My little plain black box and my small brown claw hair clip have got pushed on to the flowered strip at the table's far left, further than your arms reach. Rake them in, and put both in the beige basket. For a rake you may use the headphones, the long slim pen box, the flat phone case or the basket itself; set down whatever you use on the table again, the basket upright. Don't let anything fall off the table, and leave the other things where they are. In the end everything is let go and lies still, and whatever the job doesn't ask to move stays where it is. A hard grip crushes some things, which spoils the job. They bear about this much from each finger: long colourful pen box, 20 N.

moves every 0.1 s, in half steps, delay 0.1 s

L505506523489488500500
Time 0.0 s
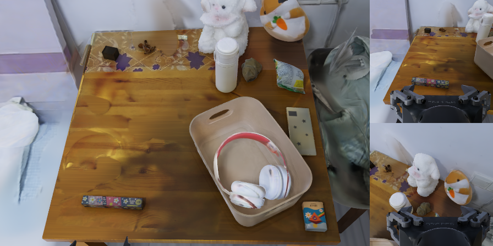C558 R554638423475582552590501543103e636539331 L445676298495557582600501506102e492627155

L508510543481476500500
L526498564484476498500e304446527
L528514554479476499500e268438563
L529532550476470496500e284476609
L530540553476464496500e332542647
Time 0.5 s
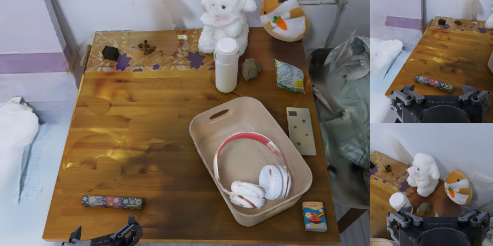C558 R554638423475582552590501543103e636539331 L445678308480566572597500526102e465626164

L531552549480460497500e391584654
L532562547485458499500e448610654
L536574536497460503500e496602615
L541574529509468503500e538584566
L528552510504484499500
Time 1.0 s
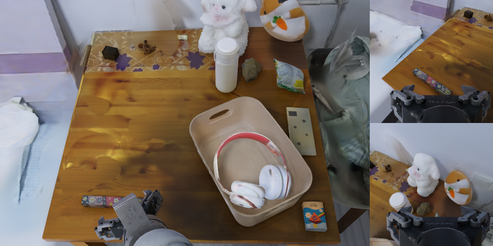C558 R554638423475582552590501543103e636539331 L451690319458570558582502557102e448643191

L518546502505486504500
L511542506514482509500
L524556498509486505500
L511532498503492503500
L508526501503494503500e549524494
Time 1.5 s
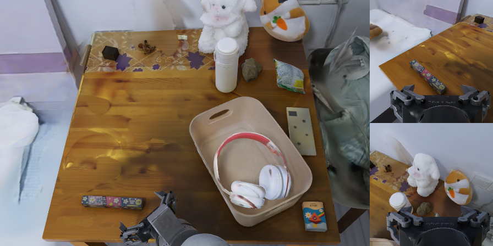C558 R554638423475582552590501543103e636539331 L455700320447563557574500568102e460653194

L505522504507492505500e560526491
L510534495504490501500
L507524498503492503500
L506518500
L504516499501496503500e538512494
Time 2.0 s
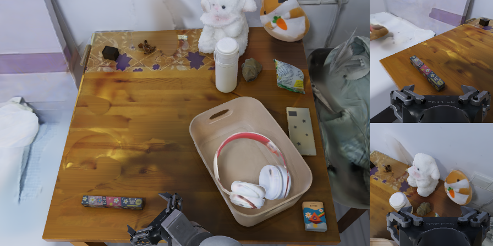C558 R554638423475582552590501543103e636539331 L457705321442558557569499572102e469658193

L504512501503494503500e547514493
L506520496502494501500
L503516499503496503500
L504512499
L503508499e516502497
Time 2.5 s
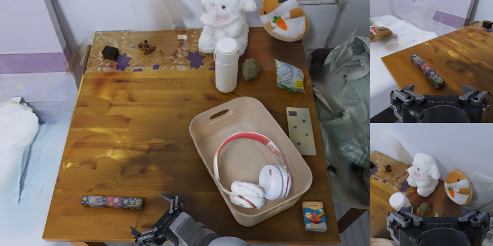C558 R554638423475582552590501543103e636539331 L458708321438555556566499575102e476660193

Le514502496
hold
hold
hold
L483516511502498501494
L466532524505496504494
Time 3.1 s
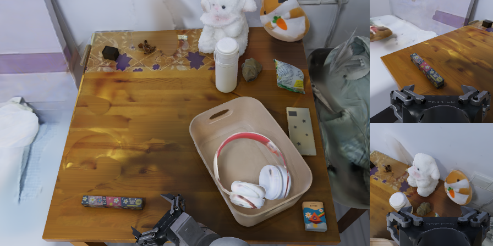C558 R554638423475582552590501543103e636539331 L457709322438555556566498575101e478661193

L457538527504494508488
L457540525504492508488
L466526499502490505488
L477516469499486502488
L487508459500486500488
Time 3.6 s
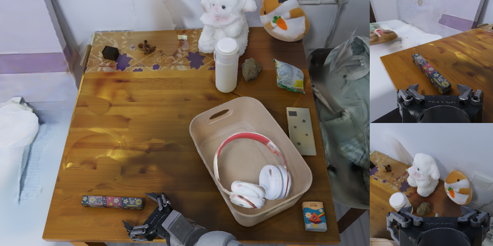C558 R554638423475582552590501543103e636539331 L449716326432549554562499579086e478663198

L490504467500490500488
L493502472500492500488
L496498486502494501488e516500491
L498498489500496500488e517500493
L496500486500496500488
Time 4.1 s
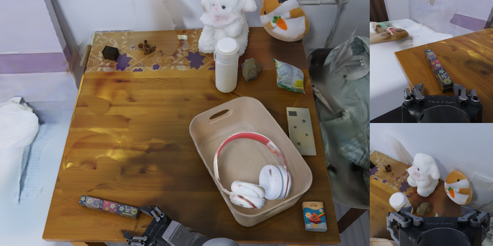C558 R554638423475582552590501543103e636539331 L446717318427549548554499584064e482662194

L496498486500496500488
L498498489501494498488
L496496488503494499489
L498498489502496501493
L498498489
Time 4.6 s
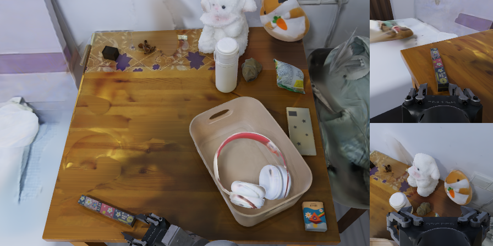C558 R554638423475582552590501543103e636539331 L445717314425549545551499586045e483662193

L499498496
hold
hold
hold
hold
hold
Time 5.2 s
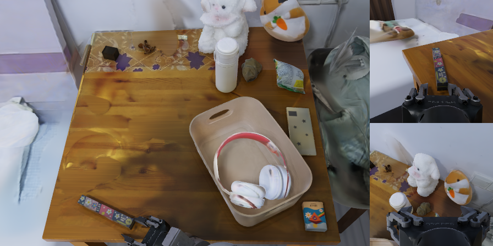C558 R554638423475582552590501543103e636539331 L445717313425549544551499586043e484662193

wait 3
L498500512500490500495
L496500524500482500495
L499502521501490498488
L501506504498498499488
L501506496498500499488
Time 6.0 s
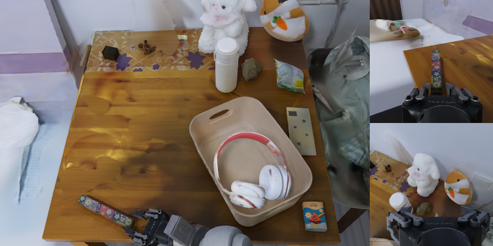C558 R554638423475582552590501543103e636539331 L444716317422549539544498590036e488666199

L501504498500500500488
L503504499500502500488
L503504499498502499488
L503504499498500499489
L503504499500500500489
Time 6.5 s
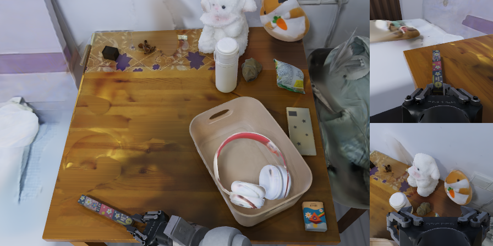C558 R554638423475582552590501543103e636539331 L444716316422549539544498590021e488665198

L503504499500500500494
L503504499498500499494
L501476504500504500494
L500450511500508500504
L494436534505520504500
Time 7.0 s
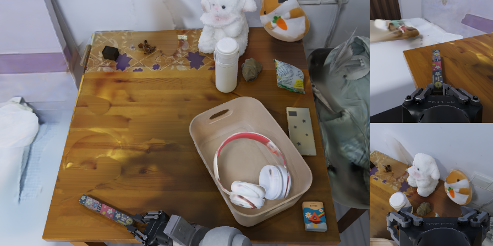C558 R554638423475582552590501543103e636539331 L445715316423550540546500589020e486665198

L489436555506530506500
L487444555506532506500e446480485
L488442557508534507500e446476485
L490444554506534506500
L487442555507532505500
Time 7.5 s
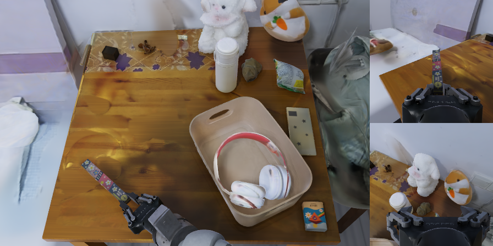C558 R554638423475582552590501543103e636539331 L444702330436545562569499572020e473660194

L488440557509532505500
L488442557508534507500
L493462533505518504500
L492478510
L502490505
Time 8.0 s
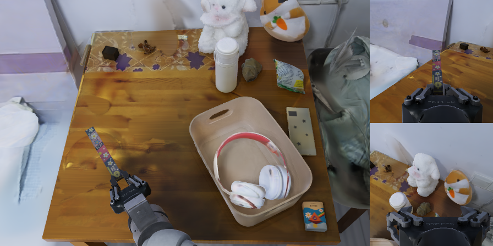C558 R554638423475582552590501543103e636539331 L442693341451541577584499554020e458652194

L501490504
L501490504
L499490504
L499492502
L499494502
L499496502
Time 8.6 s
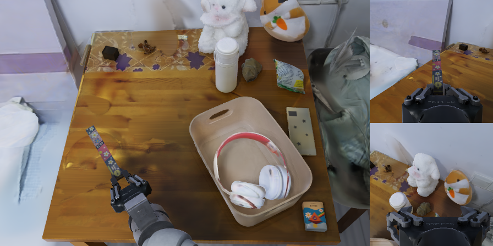C558 R554638423475582552590501543103e636539331 L442692341451541577584499554020e458653194

hold
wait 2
L500494530497508509500
L503490558491518520500
L500494553490514516500
L501498551490514516500
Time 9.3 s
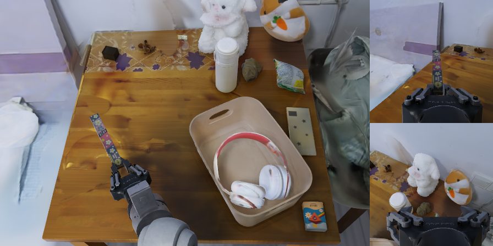C558 R554638423475582552590501543103e636539331 L442689349453539579587508548020e455653200

L505496563488518521500
L499498551490514518500
L501498551492514516500
L502498562488516521500
L499498551491514518500
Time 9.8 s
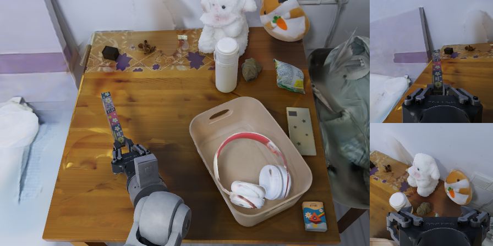C558 R554638423475582552590501543103e636539331 L444687363458539582590526534020e448654213

L501498551492514516500
L502502560488516521500e462478565
L499494552491512518500e463476557
L495498549491514520500
L502502560489518524500
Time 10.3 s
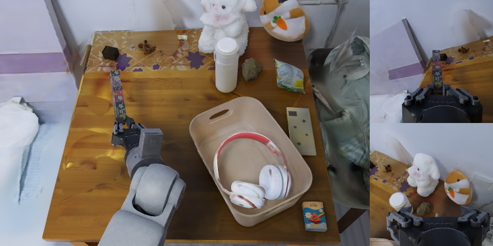C558 R554638423475582552590501543103e636539331 L445684378463537585588543520020e441650228

L495500545491512518500
L497502544491512520500
L501502558488516528500
L496498566488518530500e474460574
L497500563488518530500e475456570
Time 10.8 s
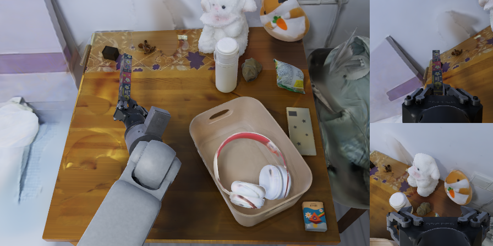C558 R554638423475582552590501543103e636539331 L446683391467537587579561505020e437646241

L493500557489516532500
L496502554487516531500
L495504549486516533500
L492502548488514534500
L496508543487514531500
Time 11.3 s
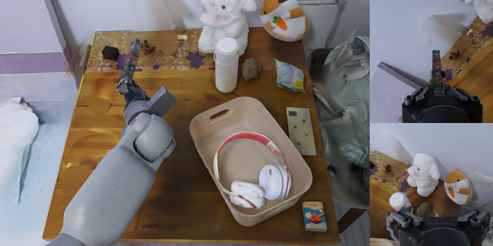C558 R554638423475582552590501543103e636539331 L447681407471537589558580486020e433636257

L497506539489514532500
L492504535488512534500
L493508533486512533500
L493504533488512534500
L493504532488510534500e508470543
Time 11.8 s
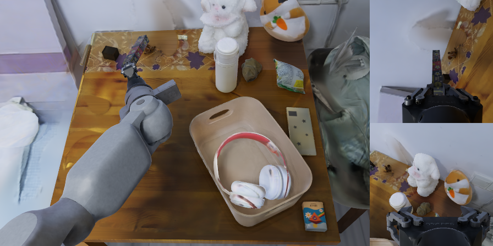C558 R554638423475582552590501543103e636539331 L448681418472537589526592470020e434627271

L493506532488510534500e511474540
L493504532488510534500
L491504531488512534500
L491504533488512534500
L489504532488512534500
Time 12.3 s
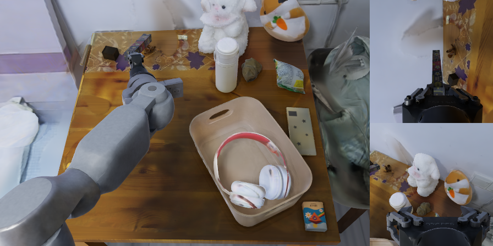C558 R554638423475582552590501543103e636539331 L448681427472537588492591459020e437620281

L493502533488512534500
L489502532488510534500
L491502533488512534500e524494528
L491502533488512534500e525498526
L487504531489510532500
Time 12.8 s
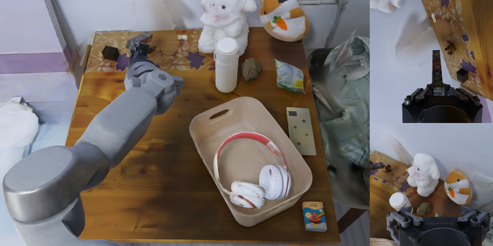C558 R554638423475582552590501543103e636539331 L449681435472537588462580454020e442615290

L491500533488512534500
L486498533488510534500
L486500533488510534500
L489500532490512535500e532500524
L485498518495506520500e516508510
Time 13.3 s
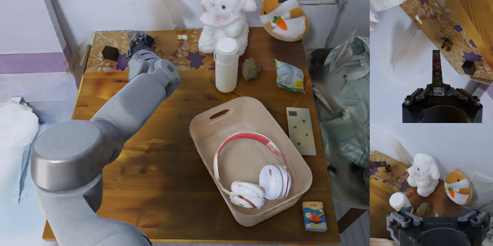C558 R554638423475582552590501543103e636539331 L450681445471538588432557453020e450610299

L485504514495502515500
L491506518493506521500
L495500520493506521500
L486496510496502511500
L486498510497502509500
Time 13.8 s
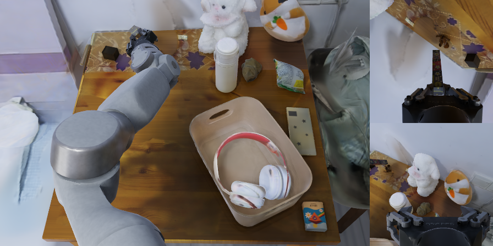C558 R554638423475582552590501543103e636539331 L450681449471538588421543455020e456611303

L490500511495504513500
L493498513497504514500
L492496512497504514500
L492500512495504513500
L492498510497502509500
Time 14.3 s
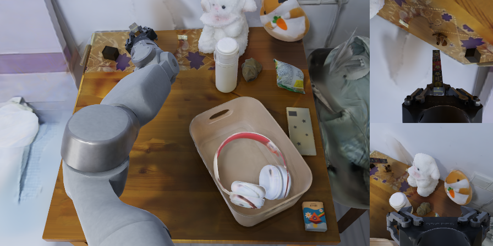C558 R554638423475582552590501543103e636539331 L449682452471538588416533457020e459610305

L492496506
L491498501
L492498499
L494498500
L494498500
L496500499
L496500499
hold
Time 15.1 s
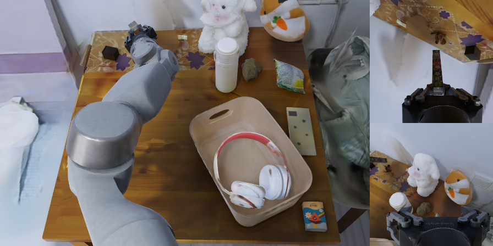C558 R554638423475582552590501543103e636539331 L449681453470538587414529458020e461610306

hold
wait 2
L495510509503500499500
L490522518
L489534513501498498500
L487530508
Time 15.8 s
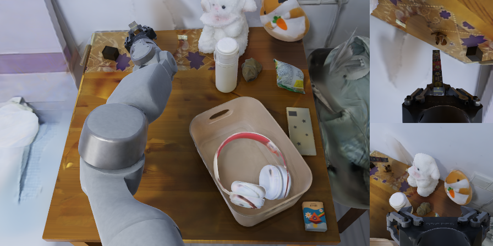C558 R554638423475582552590501543103e636539331 L448684455471537588414530459020e465613307

L489530502
L492532499
L494524498
L494514498
L500506494
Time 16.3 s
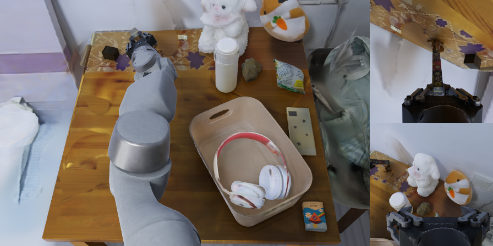C558 R554638423475582552590501543103e636539331 L447690456470537588414530458020e472619308

L508504488
L520502486497502497500
L528500487496504499500
L532500486495508502500
L533502484492512504500
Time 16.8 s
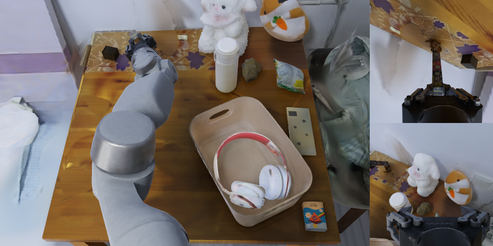C558 R554638423475582552590501543103e636539331 L448690453470538587414529458020e466616306

L532498482490516505500
L534496480489518507500e455478484
L541496474487522512500e453476482
L545498469487524512500
L542494466488526515500
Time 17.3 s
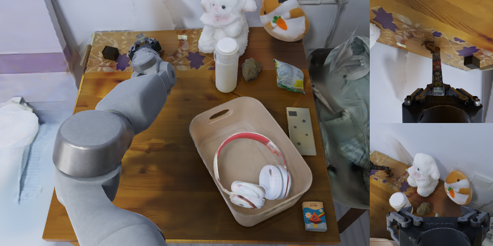C558 R554638423475582552590501543103e636539331 L454689447479544587407517469020e455610303

L537500466490524516500
L530502475492518510500
L525504477494512506500
L516500478496510505500
L514502479497508503500
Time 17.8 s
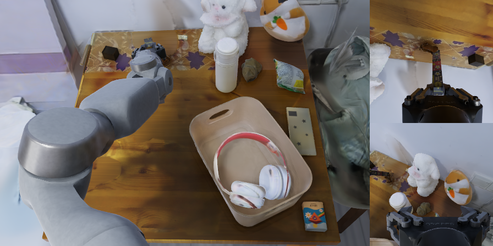C558 R554638423475582552590501543103e636539331 L460688441488548587402505483020e447602300

L512504483497506503500
L514502486497506503500
L511502487497506503500
L507502487497506503500
L509502486497506503500
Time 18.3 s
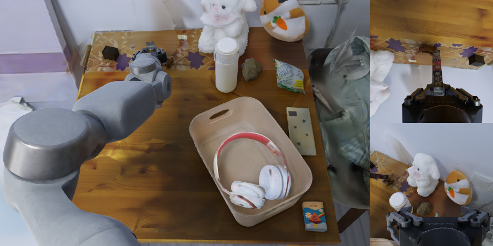C558 R554638423475582552590501543103e636539331 L461688437491550586401501488020e445600298

L510502491
L508502496
L505502498
L505502498
L503502499
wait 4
L498482499
L496464501
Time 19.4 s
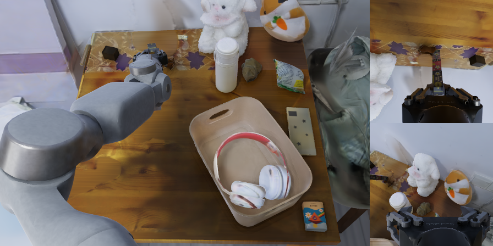C558 R554638423475582552590501543103e636539331 L462688435492551586400500491020e443598297

L499456510500504500500
L510462514500508500500
L526476524498518499500
L535490533494526498500
L519508530496520501500
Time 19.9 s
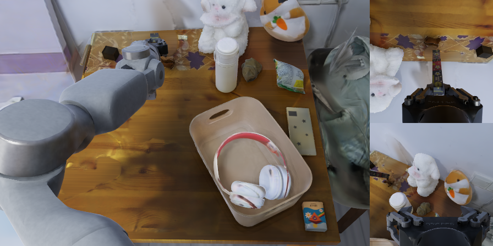C558 R554638423475582552590501543103e636539331 L467681438502553585400501502020e443594297

L505520523499510502500
L497540508
L497546501
L492524487
L492506474
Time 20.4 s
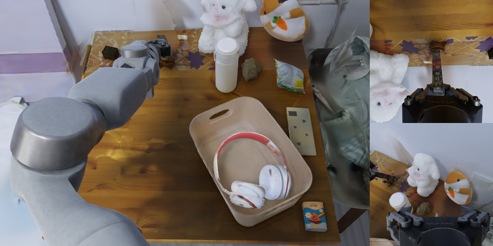C558 R554638423475582552590501543103e636539331 L469687442508554584400501509020e447598301

L495498460497500501500
L502498452
L504498440496502499500e454488461
L503502431e451490453
L506500428496502499500
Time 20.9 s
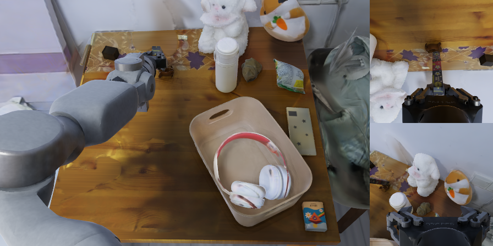C558 R554638423475582552590501543103e636539331 L465687429507556583400500509020e438594293

L509498427494502498500
L506496441
L504500440496502501500
L505500432
L501498437e468498453
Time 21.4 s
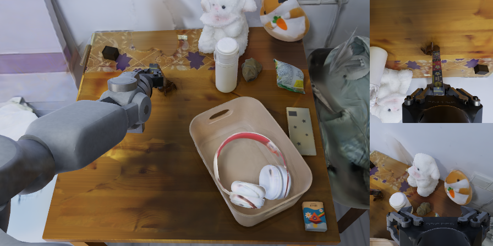C558 R554638423475582552590501543103e636539331 L464687413507559581400500509020e428590282

L504500436496500499500e469502449
L503498431494500498500
L505498438
L507468479503502499500
L508440513509502499500
